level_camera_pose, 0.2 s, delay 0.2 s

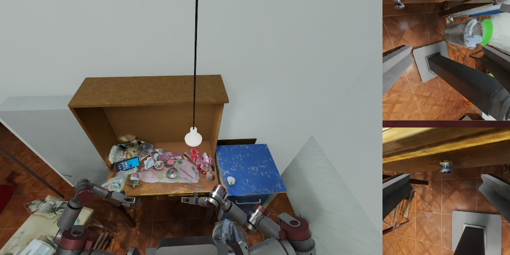R -12 1246 469, -37 86 35, 92 38 4, 82. L -342 1139 396, 56 83 0, 82 -56 -10, 83. Camera 1200, 0 73 68, 100 -1 0
R497812367463586535592538504082 L414785349556583500582444490083

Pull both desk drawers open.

L421795358578559523561421495083
